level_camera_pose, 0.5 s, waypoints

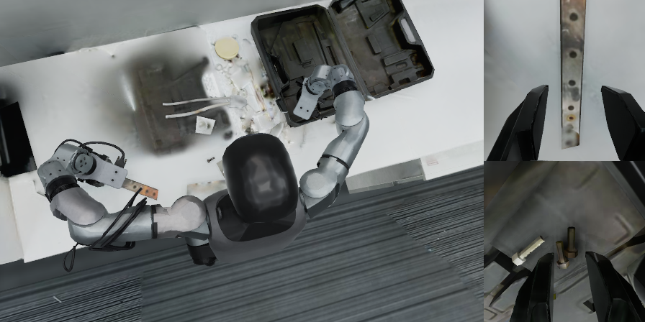R 334 986 372, 2 100 -1, -91 2 42, 23. L -221 941 121, 20 98 -9, -36 -1 -93, 42. Camera 1023, 14 97 17, 99 -14 0
R584746343502600499409502542023 L445735280520598491464499407042

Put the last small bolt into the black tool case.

R572731336500600498415501553023
